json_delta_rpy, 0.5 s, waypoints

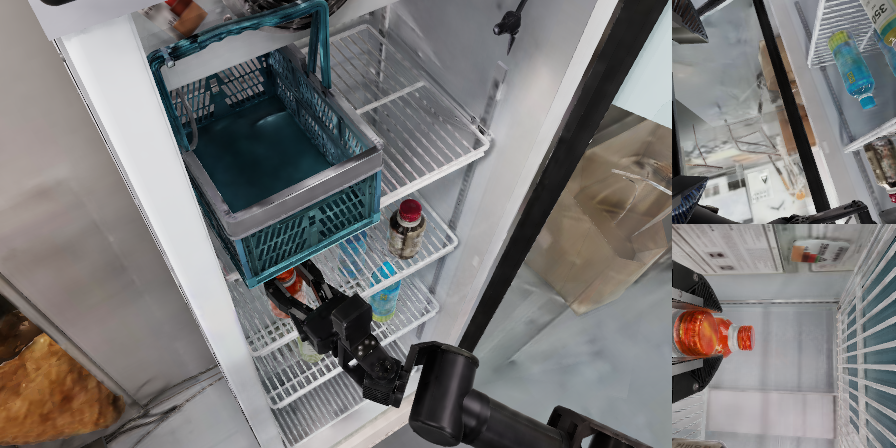R 587 -81 399, 99 14 -2, 14 -99 0, 38. L 284 -34 230, 17 -94 -29, -26 -33 91, 106. Camera 162 74 1177, 47 -29 -83, -53 -85 0

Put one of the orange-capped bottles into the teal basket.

{"right": {"position": {"x": 0.3, "y": 0.2, "z": 10.0}, "rotation": {"roll": 0.2, "pitch": -0.3, "yaw": 0.0}, "grip": 0.00}}
